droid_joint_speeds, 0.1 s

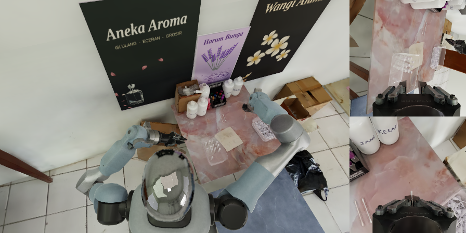R joints -124 -50 52 67 148 -33 13, 650 -457 92, 36 -8 -93, -21 -98 1, 3. L joints 34 -55 -1 -124 -158 12 -72, 373 -49 197, 19 -78 -60, 35 -52 78, 24. Camera -84 -29 1249, 50 3 -86, 5 -100 -1

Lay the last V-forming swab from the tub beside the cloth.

[-0.31, -0.37, 0.04, -0.35, -0.88, -0.24, -0.98, 1.00, 0.00, 0.00, 0.00, 0.00, 0.00, 0.00, 0.00, 0.77]
